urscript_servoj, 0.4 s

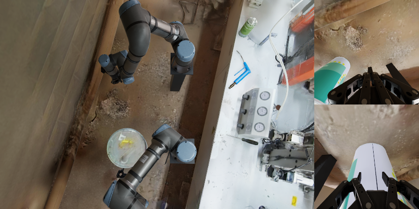R joints 142 -164 -101 -42 71 -25, -398 -461 -374, 9 65 -75, -99 11 -2, 67. L joints 111 -129 -122 -27 102 51, -456 212 -148, 20 -15 -97, 52 85 -2, 3. Camera -165 -284 1435, 0 20 -98, 100 2 0
servoj([2.4814, -2.8650, -1.7633, -0.7395, 1.2371, -0.4421]) # right
rq_move(60) # right
servoj([1.9367, -2.2482, -2.1313, -0.4691, 1.7858, 0.8984]) # left
rq_move(247) # left

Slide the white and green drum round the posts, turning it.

servoj([2.3186, -2.9472, -1.4982, -0.9720, 1.4298, -0.4501]) # right
rq_move(154) # right
servoj([2.1171, -2.5088, -1.7672, -0.5424, 1.8404, 0.9430]) # left
rq_move(255) # left
